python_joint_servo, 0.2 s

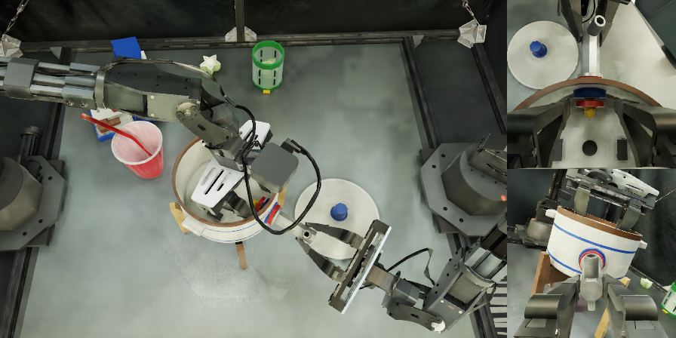R joints 54 21 39 -92 89 -48, -128 -103 157, 56 83 0, 79 -53 32, 22. L joints -5 12 -2 -17 57 38, -79 -25 183, -28 -40 -87, -83 55 2, 45. Camera -317 -14 778, 44 -1 -90, -3 -100 0
right.servo_j([0.937, 0.368, 0.676, -1.612, 1.556, -0.839])
right.gripper.move(0.022)
left.servo_j([-0.081, 0.209, -0.028, -0.300, 0.995, 0.666])
left.gripper.move(0.045)

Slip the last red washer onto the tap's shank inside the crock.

right.gripper.move(0.000)
left.servo_j([-0.069, 0.153, -0.107, -0.274, 1.112, 0.639])
